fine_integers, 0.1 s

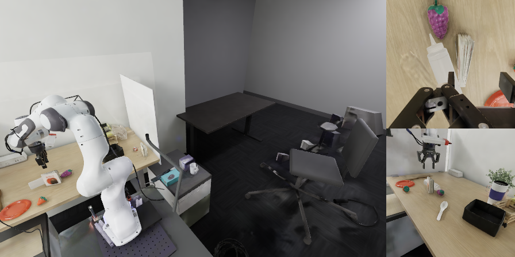R 569 257 180, -1 0 -100, -98 20 1, 61. Camera -762 91 958, 68 -56 -48, -64 -77 0
56912,25715,17993,19840,-24276,-85,6107

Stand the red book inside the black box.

57305,25875,17763,19848,-24359,-8,6165
